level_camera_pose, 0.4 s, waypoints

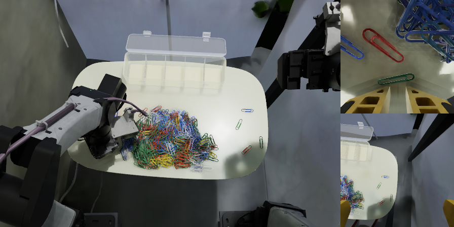R 261 552 270, -1 87 49, 100 -2 5, 94. L -183 868 196, -15 98 -13, 49 -4 -87, 14. Camera 878, 0 95 31, 100 0 0
R565638317499587549600498505094 L454717299485598487549496413014

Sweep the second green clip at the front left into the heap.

L459718298484599495508496400014
